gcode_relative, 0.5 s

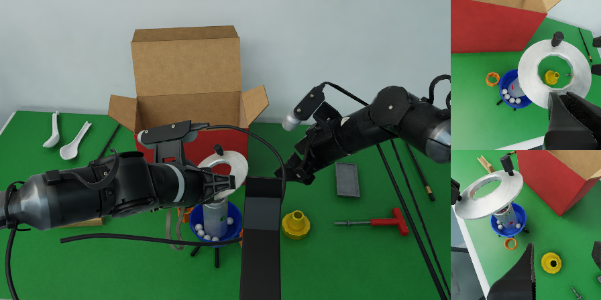R 321 -86 219, 31 55 -77, 86 -50 -1, 72. L 239 58 236, 60 -38 -70, -14 -92 37, 13. Camera -196 11 752, 71 3 -70, 5 -100 0

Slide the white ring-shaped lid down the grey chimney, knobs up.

T1 G91 G1 X-0.1 Y0.3 Z0.2 A-0.1 B-0.1 C0.0 S72.8
T2 G91 G1 X-4.3 Y7.8 Z-19.0 A13.7 B-9.4 C-10.3 S0.0
